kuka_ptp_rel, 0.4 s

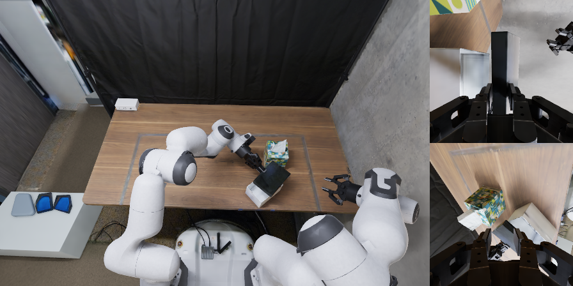R joints -27 -18 -31 -150 47 118 -36, 332 -488 248, 59 49 -64, -80 24 -55, 32. L joints -9 48 -22 -89 -52 101 -3, 455 -222 149, -64 -70 -32, -22 -23 95, 22. Camera -128 -2 1236, 56 1 -83, 2 -100 0

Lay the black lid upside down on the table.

L: PTP_REL {A1 0.17, A2 -7.48, A3 -2.43, A4 -7.58, A5 -10.52, A6 8.98, A7 -4.58}
L: GRIP(0.4)
